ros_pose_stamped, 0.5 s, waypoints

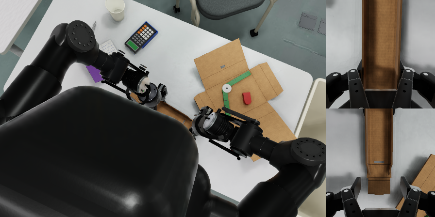R 229 -110 64, 3 22 -98, 99 -11 0, 70. L 241 32 14, -3 -29 -95, -100 8 1, 55. Camera 89 -55 1047, 15 7 -99, 44 -90 0
right_pose: {position: {x: 0.2285, y: -0.1102, z: 0.0635}, orientation: {x: -0.740, y: -0.664, z: -0.084, w: 0.072}}
right_gripper: {position: 0.0696}
left_pose: {position: {x: 0.2407, y: 0.0321, z: 0.0137}, orientation: {x: 0.670, y: -0.727, z: 0.098, w: 0.114}}
left_gripper: {position: 0.0550}

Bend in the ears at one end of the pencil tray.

right_pose: {position: {x: 0.2258, y: -0.1199, z: 0.0637}, orientation: {x: -0.737, y: -0.671, z: -0.062, w: 0.051}}
right_gripper: {position: 0.0700}
left_pose: {position: {x: 0.2392, y: 0.0307, z: 0.0106}, orientation: {x: 0.666, y: -0.730, z: 0.099, w: 0.114}}
left_gripper: {position: 0.0478}
